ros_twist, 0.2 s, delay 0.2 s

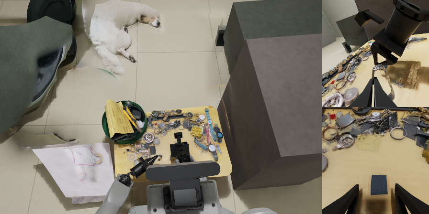R 489 -61 45, 65 4 -76, 6 -100 -1, 51. L 414 67 98, 55 -83 -7, -80 -51 -31, 2. Camera 6 55 1504, 45 -2 -89, -8 -100 -1

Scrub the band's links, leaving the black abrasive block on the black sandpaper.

right_twist: {linear: {x: 0.017, y: -0.007, z: -0.053}, angular: {x: 0.00, y: 0.00, z: 0.00}}
right_gripper: {position: 0.052}
left_twist: {linear: {x: -0.006, y: 0.000, z: -0.008}, angular: {x: 0.00, y: 0.02, z: 0.01}}
left_gripper: {position: 0.000}
